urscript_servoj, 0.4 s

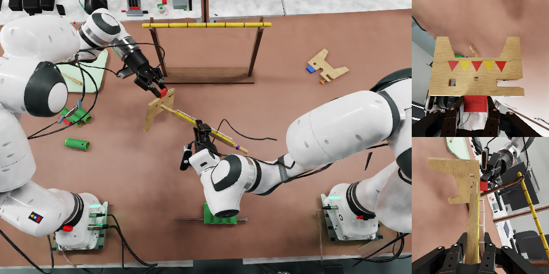R joints 50 21 36 -126 -99 109 71, 266 49 217, 91 22 -36, 41 -27 87, 33. L joints -30 32 16 -101 -54 81 -70, 420 189 210, -68 -58 -44, 73 -47 -50, 40. Camera -90 16 1039, 36 1 -93, -3 -100 -2
servoj([0.8667, 0.3598, 0.6215, -2.2030, -1.7288, 1.9037, 1.2314]) # right
rq_move(162) # right
servoj([-0.5212, 0.5576, 0.2808, -1.7554, -0.9452, 1.4171, -1.2292]) # left
rq_move(140) # left

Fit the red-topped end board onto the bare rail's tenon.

servoj([0.8664, 0.3782, 0.6228, -2.1906, -1.7249, 1.9070, 1.2175]) # right
rq_move(255) # right
rq_move(255) # left
